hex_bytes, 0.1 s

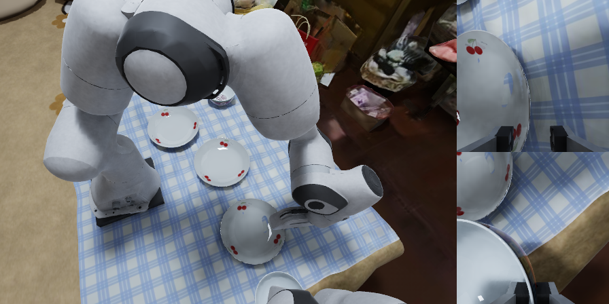R 167 655 -21, -22 97 7, 93 23 -30, 5. L 180 718 179, -40 91 -9, 89 41 19, 30. Camera 774, 0 86 51, 100 0 0

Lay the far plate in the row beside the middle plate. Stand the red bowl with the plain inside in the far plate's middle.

800800800800800800FFF8A87DB7B58008008009CE
